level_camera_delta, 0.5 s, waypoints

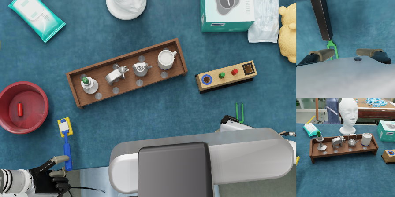R 270 1058 63, 15 94 32, -99 13 6, 38, tips -6 69 132, -6 130 138, -13 89 82, -31 89 77, -50 95 73. L -226 948 -31, 74 19 64, 15 89 -43, 17, tips -6 73 128, -5 116 135, 6 83 82, 24 84 76, 43 90 74. Camera 1111, 0 99 15, 100 0 0

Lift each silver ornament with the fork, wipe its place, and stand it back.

R543496486527491516506 L500500500500500500483t500500500i500500500
